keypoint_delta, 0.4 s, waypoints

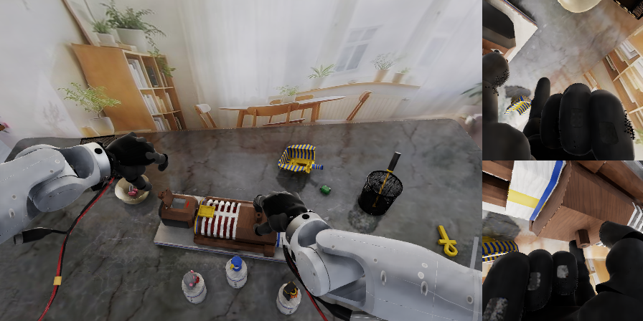R 35 623 355, -63 77 9, -16 -1 -99, 33, tips -18 -129 217, -4 -164 202, -6 -114 116, 1 -118 100, 4 -112 83. L -231 555 438, 24 97 -8, 33 0 94, 43, tips -24 141 199, -14 189 192, -14 134 98, -5 130 90, 3 129 80. Camera 711, -1 75 66, 100 2 0

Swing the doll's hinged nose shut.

R502489506500499506499499498t500500500i500501500m500500500l500500500 L500500500499500496501500504t500500500i500500500m500500500
